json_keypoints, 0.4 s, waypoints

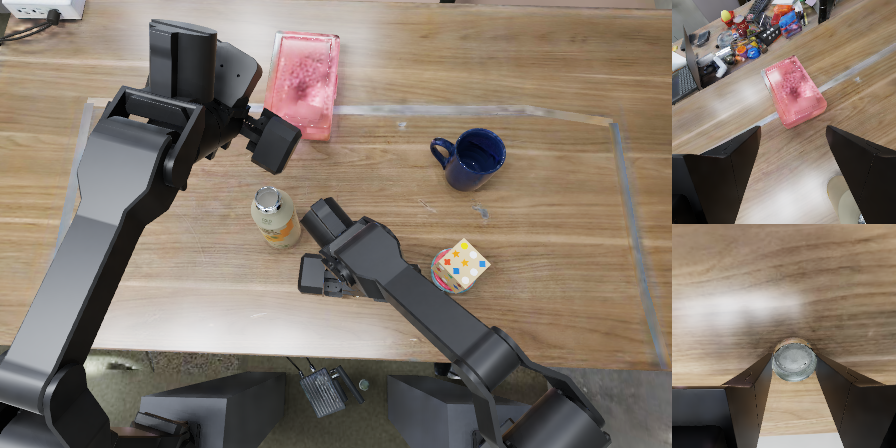R 255 -31 15, -1 0 -100, -8 -100 0, 35. L 464 132 243, 67 -17 -73, -44 -87 -21, 59. Camera 150 2 753, 28 1 -96, 2 -100 0
{"right": {"points": [256.5, -31.0, 135.2, 257.7, -3.5, 15.2, 253.2, -58.1, 15.2]}, "left": {"points": [384.1, 152.1, 330.2, 446.7, 97.6, 234.9, 481.8, 166.7, 251.4]}}

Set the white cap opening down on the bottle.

{"right": {"points": [243.8, -50.0, 180.4, 260.5, -12.1, 65.1, 256.1, -60.8, 59.0]}, "left": {"points": [385.5, 153.2, 329.5, 447.5, 98.4, 233.8, 483.2, 168.1, 250.5]}}
